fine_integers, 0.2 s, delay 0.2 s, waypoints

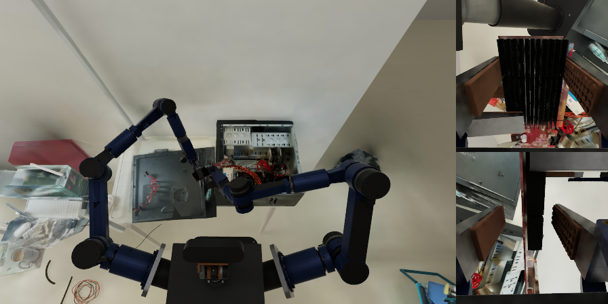R 373 51 383, 67 43 -61, 51 33 79, 47. L 366 102 380, -51 -32 -80, 67 43 -60, 58. Camera -95 -45 1366, 50 1 -86, 1 -100 -1
37271,5071,38347,11932,21870,10764,4709,36584,10206,37972,-13094,-23784,7984,5751

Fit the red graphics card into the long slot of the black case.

37471,5074,38547,11990,21828,10770,0,36638,10284,37852,-12989,-23754,8111,3954
